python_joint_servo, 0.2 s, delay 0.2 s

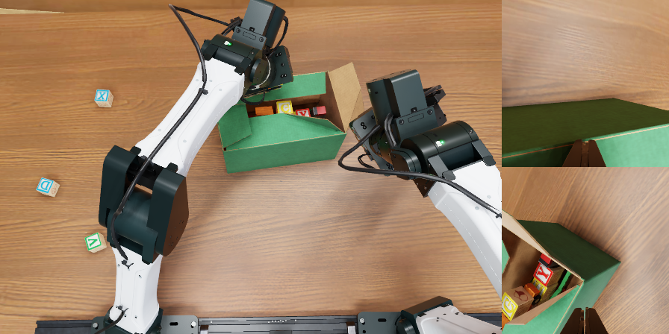R joints 20 78 70 -53 9 73, 327 -164 215, 51 0 -86, -72 -55 -42, 0. L joints -26 124 110 -45 6 -37, 479 -7 154, 41 -32 -86, 8 -92 38, 0. Camera 37 37 882, 33 1 -94, -2 -100 -1
right.servo_j([0.345, 1.369, 1.221, -0.919, 0.156, 1.283])
right.gripper.move(0.000)
left.servo_j([-0.453, 2.166, 1.916, -0.794, 0.098, -0.654])
left.gripper.move(0.000)

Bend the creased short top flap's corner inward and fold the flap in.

right.servo_j([0.311, 1.488, 1.237, -0.862, 0.125, 1.252])
left.servo_j([-0.458, 2.175, 1.900, -0.788, 0.088, -0.662])
